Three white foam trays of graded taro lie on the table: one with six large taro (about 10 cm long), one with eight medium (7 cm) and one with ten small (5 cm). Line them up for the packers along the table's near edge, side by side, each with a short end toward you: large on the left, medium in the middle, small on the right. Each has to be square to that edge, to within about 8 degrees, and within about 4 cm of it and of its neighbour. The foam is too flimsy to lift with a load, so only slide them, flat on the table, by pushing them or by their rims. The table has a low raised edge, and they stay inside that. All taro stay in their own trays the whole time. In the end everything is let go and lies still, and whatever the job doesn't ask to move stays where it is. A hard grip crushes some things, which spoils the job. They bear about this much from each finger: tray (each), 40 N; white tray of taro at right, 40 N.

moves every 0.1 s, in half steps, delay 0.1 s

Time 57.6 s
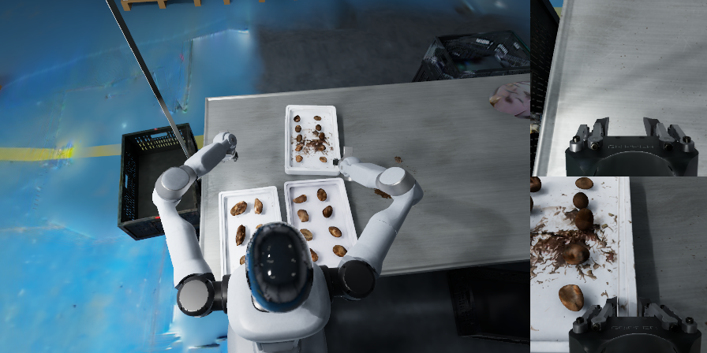C560 R594836471504576565600497497027e609715360 L445819460493594534599502515048e414712361

R571500498500510498490
R575500497500510500490
R569500496500510500490
R571500496500510498490
R571500496500510498490
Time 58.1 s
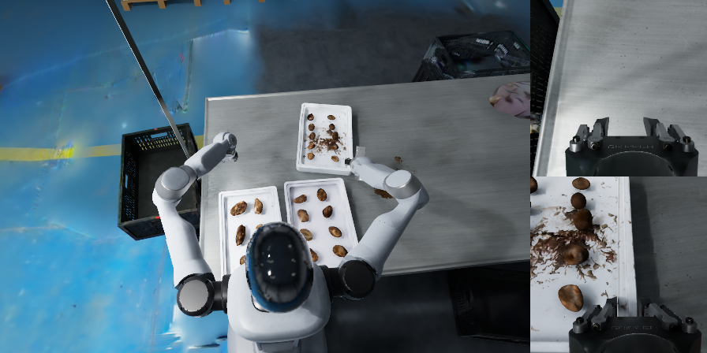C560 R609836471509576564599497489027e613715357 L445819460493594534599502515048e414712361

R567500496500510498490
R571500494500510500490
R573500494500508500490
R571500496500508498490e504502496
R571498496500508498490e502502498
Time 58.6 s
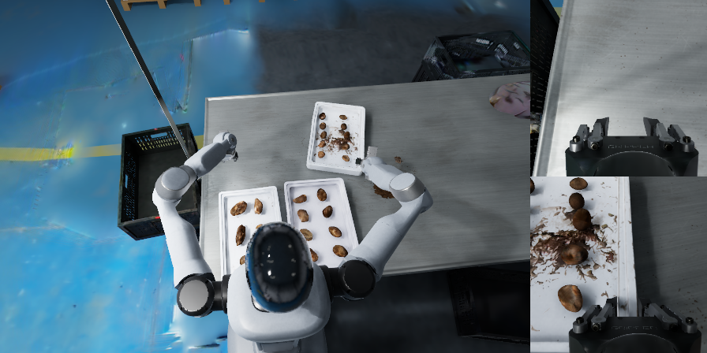C560 R625836470513576563598498483027e616717355 L445819460493594534599502515048e414712361

R573498496500508498490
R571498496500508498490
R573500494500506498490
R575500493
R575498493
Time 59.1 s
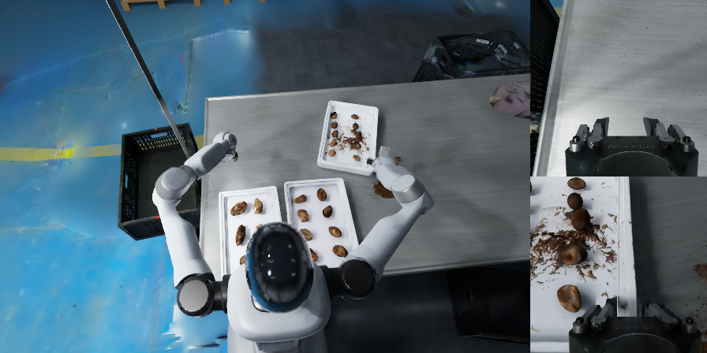C560 R638836469516576563598498479027e617718354 L445819460493594534599502515048e414712361

R580498491500500498490
R580498491500496498490
R576498491500496496490
R576496487500488496490
R577498481500478498490
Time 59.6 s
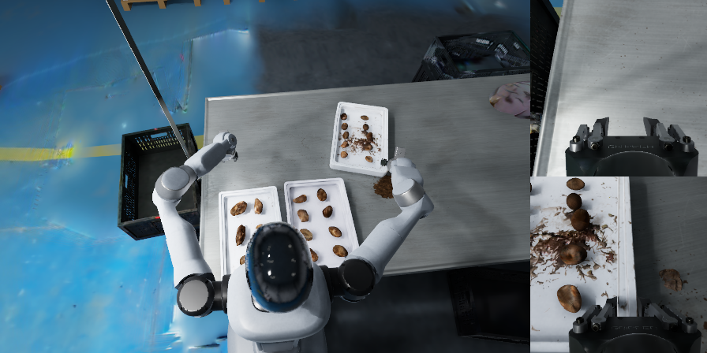C560 R656836467513576564599498483027e618724352 L445819460493594534599502515048e414712361

R562498483500486498490
R555496474500484496490
R545496463500472498490
R549500441500476496490
R548496431501482494490
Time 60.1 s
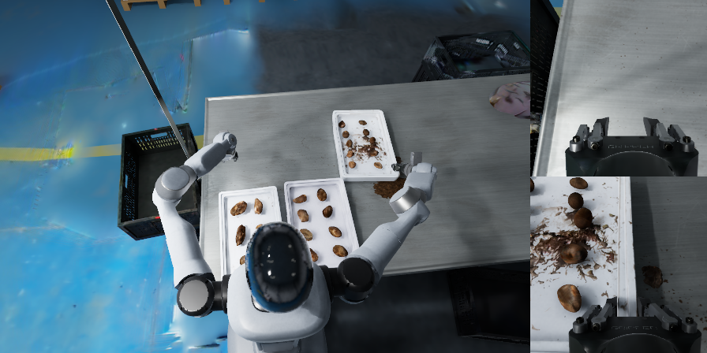C560 R667836460499576565600498505027e620732350 L445819460493594534599502515048e414712361

R522500448500488500490
R510504447500492502490
R507502438500490500490
R509502437498494500490e523460476
R507502438498496502490e521458476
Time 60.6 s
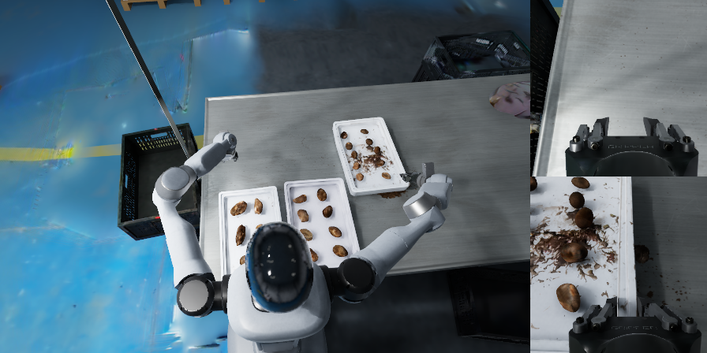C560 R673835445493576565599496515027e627727342 L445819460493594534599502515048e414712361

R504502434500494500490
R508504434
R506504434
R502502432
R504502434500498502490
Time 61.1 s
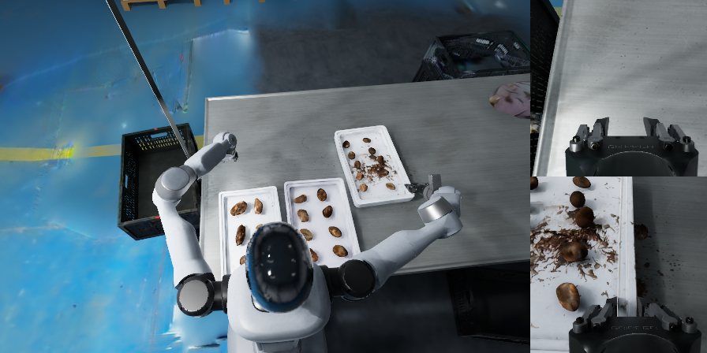C560 R675835430492576565598495518027e633718333 L445819460493594534599502515048e414712361

R503502436
R504500434
R505500436
R505500436
R506498434500502502490
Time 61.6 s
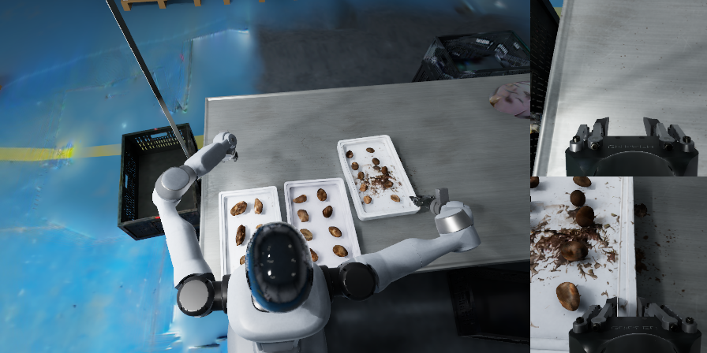C560 R678835413491576564598496519027e639713320 L445819460493594534599502515048e414712361

R505500438e523500420
R505500438e523506410
R505496438504504502490
R504498444
R503498442500504500490
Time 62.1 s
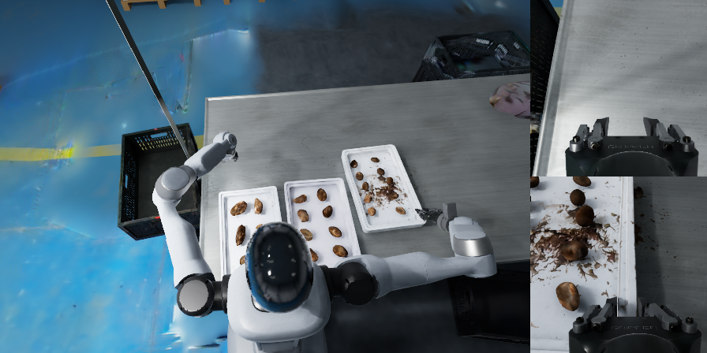C560 R680835396492576564598496517027e643711304 L445819460493594534599502515048e414712361

R504498432
R502502432
R498506429498502500490
R498502429
R498504431
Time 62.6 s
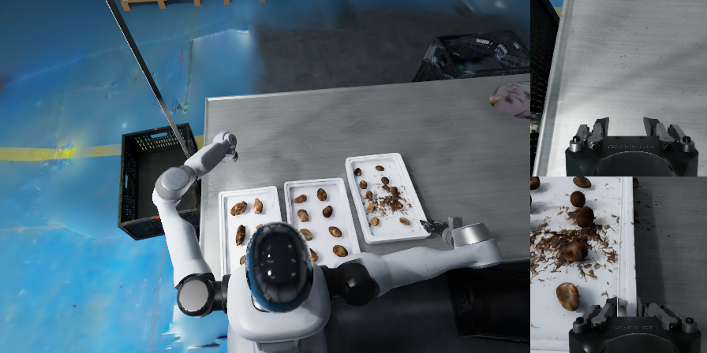C560 R681835380494575565599496514027e641702308 L445819460493594534599502515048e414712361

R494504431498502502490
R492500433
R491502437
R492502461
R492500469e501492488
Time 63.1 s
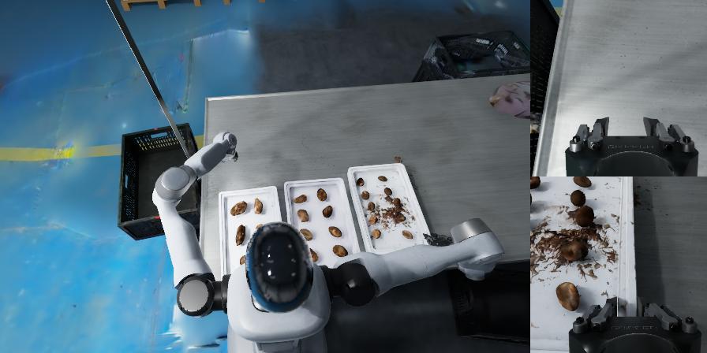C560 R681835364494576565599496513027e640699309 L445819460493594534599502515048e414712361

R491498471e502490484
R491500471500502500490
R491502477
R492500481
R494500483
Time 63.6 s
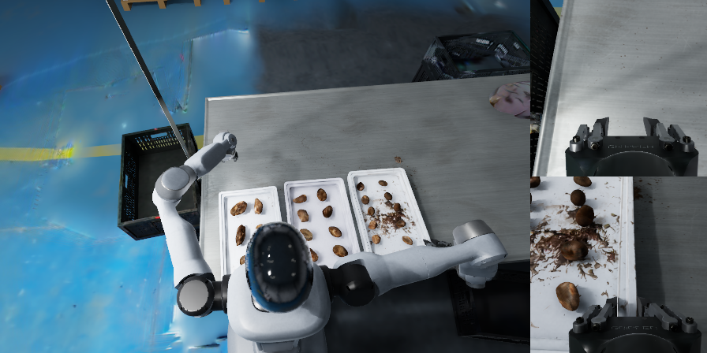C560 R679835358495576565599496512027e640697307 L445819460493594534599502515048e414712361

R496500485e502496484
R497500488e502496482
R495500489
R495500489
R495500489
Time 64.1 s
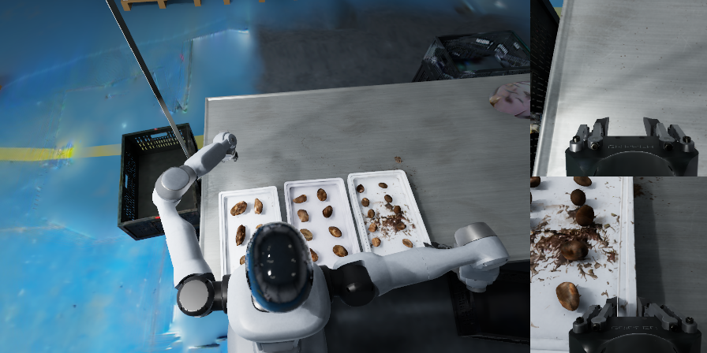C560 R678835354495576565599496512027e641697305 L445819460493594534599502515048e414712361

R496498496
R498498498e501498490
Re501498490
hold
hold
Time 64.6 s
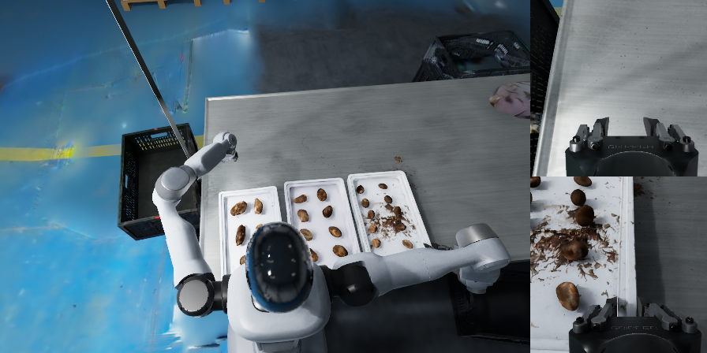C560 R678835353495576565599496513027e641696304 L445819460493594534599502515048e414712361

hold
R498502500500500500523
R498504500500500500523
R498474500500500500518
R500442500500500500505
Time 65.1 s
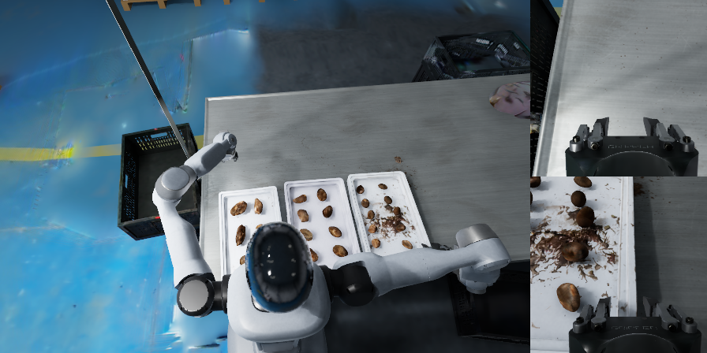C560 R678834353495576565599496512045e640695304 L445819460493594534599502515048e414712361

R504418500e476432495
R500414500e474428485
R498404500502502500540
R500394500500502500540
R500436496498500500540
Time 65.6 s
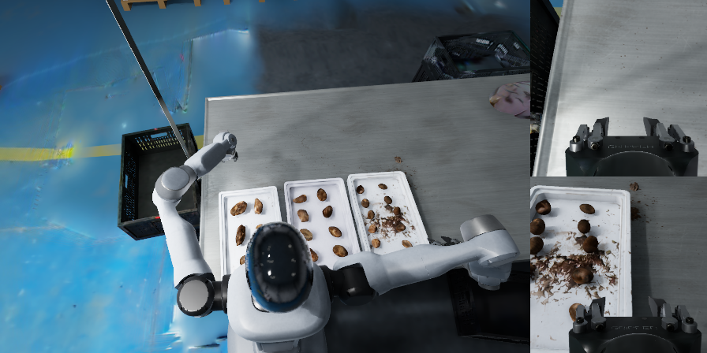C560 R678813354495576565599496512068e634680304 L445819460493594534599502515048e414712361

R502480498500500500524e494484485
R496504496500500502513e504502484
hold
hold
hold
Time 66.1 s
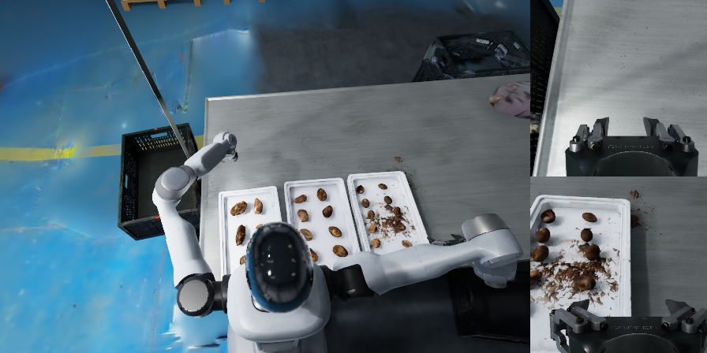C560 R678807353495576565599496513101e632674302 L445819460493594534599502515048e414712361

hold
hold
hold
hold
hold
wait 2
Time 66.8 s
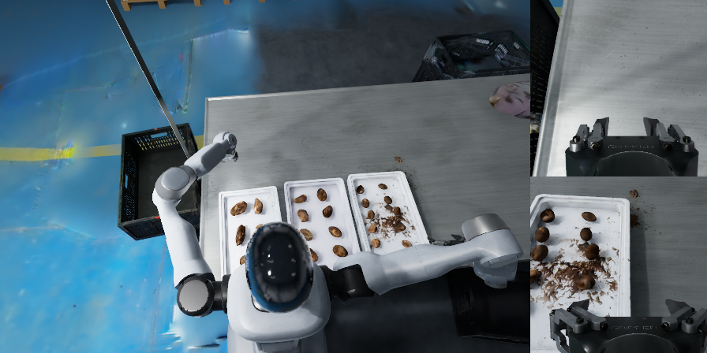C560 R678808353495576565599496512101e632674302 L445819460493594534599502515048e414712361

hold
hold
hold
hold
hold
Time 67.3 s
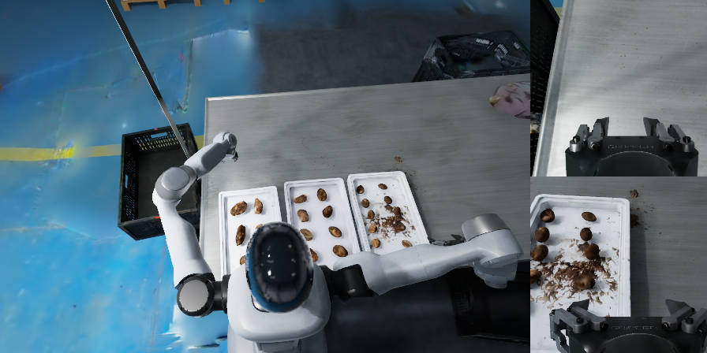C560 R678808353495576565599496512101e632674302 L445819460493594534599502515048e414712361

hold
hold
hold
hold
hold
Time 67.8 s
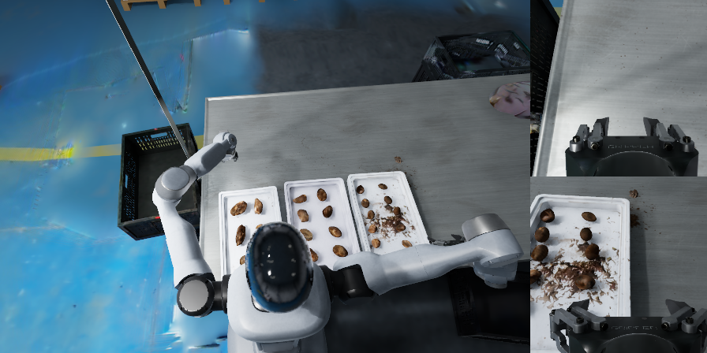C560 R678808353495576565599496512101e632674302 L445819460493594534599502515048e414712361

done
